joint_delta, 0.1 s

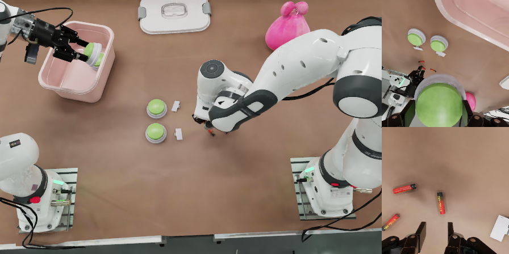R joints 65 11 -4 -141 1 152 -144, 230 -107 66, -1 -2 -100, -40 91 -1, 31. L joints 24 -20 -26 -143 -64 104 -73, 397 307 311, -8 -79 -61, 97 8 -24, 66. Camera -272 -23 1195, 39 -1 -92, -5 -100 -1

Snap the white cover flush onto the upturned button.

R503507505485498531485500 L538503449548682581405461
